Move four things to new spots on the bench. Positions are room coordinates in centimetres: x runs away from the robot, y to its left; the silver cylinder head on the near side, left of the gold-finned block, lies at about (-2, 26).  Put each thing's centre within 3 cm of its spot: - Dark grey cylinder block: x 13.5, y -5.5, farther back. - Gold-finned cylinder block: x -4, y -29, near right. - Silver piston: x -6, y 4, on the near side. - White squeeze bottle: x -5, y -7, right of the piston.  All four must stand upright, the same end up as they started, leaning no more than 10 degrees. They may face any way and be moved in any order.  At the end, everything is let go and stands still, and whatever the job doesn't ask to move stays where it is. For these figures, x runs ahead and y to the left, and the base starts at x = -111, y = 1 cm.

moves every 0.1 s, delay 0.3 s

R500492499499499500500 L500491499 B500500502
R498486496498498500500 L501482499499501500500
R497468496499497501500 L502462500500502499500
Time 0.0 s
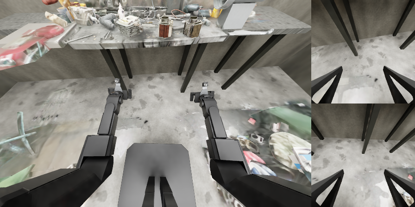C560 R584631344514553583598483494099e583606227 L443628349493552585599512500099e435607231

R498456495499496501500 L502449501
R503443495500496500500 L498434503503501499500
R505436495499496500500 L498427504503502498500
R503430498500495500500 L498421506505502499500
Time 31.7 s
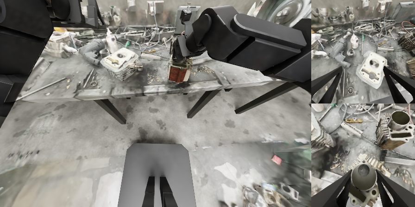C560 R526554344477582552592501539056e607519298 L443527348509565575599499489099e383534278

R495469507508499503490
R497483503505499502490
R498496499
hold
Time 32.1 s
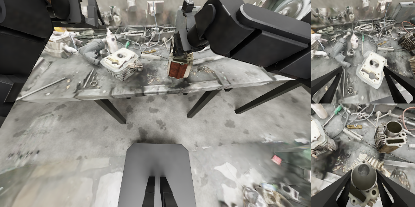C560 R525547346476579556592501539056e607517298 L443527348509565575599499489099e383534278

hold
hold
hold
hold
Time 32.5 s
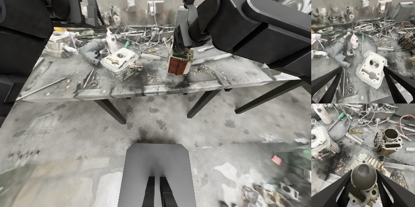C560 R524545346474577558592500540056e607516298 L443527348509565575599499489099e383534278

R510501500 L499502504500500500485
R519501500500501500490 L498504507500500500485
R534501501499504500490 L495508513499500500493e495490497
R546503503498506500490 L492513518e494488496
R548504503498506501490 L484513519497498503500
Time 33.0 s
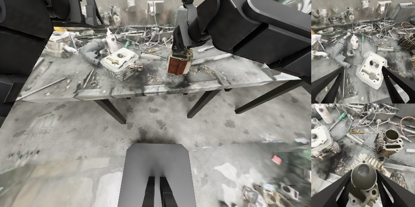C560 R524544346473577558591499542056e608516297 L443527348509564576599500489087e383534278

R546504501498505501490 L486512520497499501500
R544504500498504501490 L488513521
R544502500499505501490 L489516521497499500500e498493500
R546502501499506501490 L490518520496500499500e498492500
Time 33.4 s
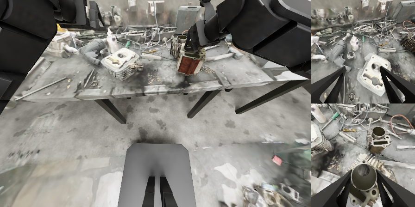C560 R540544346476577559592499538056e619516288 L442531355510565576599500486083e383531278

R545502500499505501490 L487515520497499502500
R546502501498506501490 L484511521
R548501502498507501490 L486512521498499500500
R549500503499507501490 L489514521497500499500
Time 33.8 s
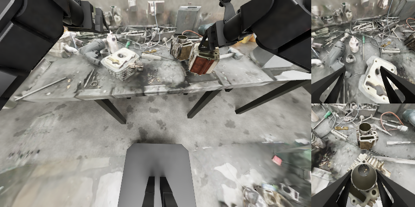C560 R552543346477576560593499536056e628516278 L441536362512566574599500484083e383530278

R551499504499508501490 L490515521497499499500
R551500503498508501490 L492516521497500499500
R550499503498507501490e515502470 L492516521497500500500
R550502502499507501490e514503471 L491516521497499500500
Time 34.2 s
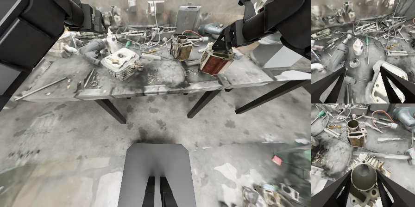C560 R568542345479576561594499533056e635515266 L436539370512567573599501484083e383531279

R550504503499508501490 L492514521
R538504501498507501490 L495509514
R528512501498506501490 L495509512497500499500
R519518500499504501490 L497508513
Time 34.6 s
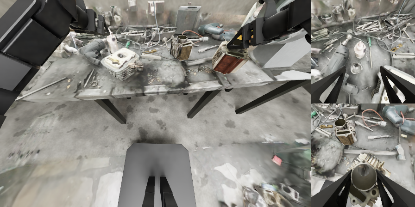C560 R580542346481576562595499530056e639515258 L434544377512568572598501482083e385531281

R519522498498503501490 L494508514
R519517497497503501490 L495507509
R518514498497505501490 L496506508
R514513499498504500490 L498506509
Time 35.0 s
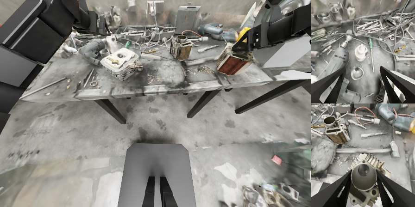C560 R587546346482576563596499528056e641515254 L432547382513569571598501481083e387532283

R511515497498503500490 L498506510499500500500
R512516497498503500490 L498506509
R512512497498503500490 L498504506
R513510498498503500490 L498504505
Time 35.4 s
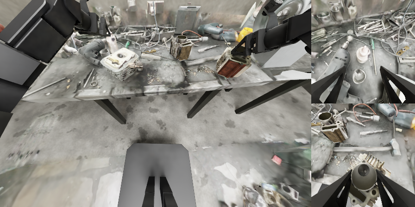C560 R588549347483576563596500527056e641516253 L431548384513570571598501481083e388532284

R513510498499503500490 L499504506499500500500
R513512498498503500490 L499505507
R514511497497503499490 L499503505
R514508497498503499490 L500502503
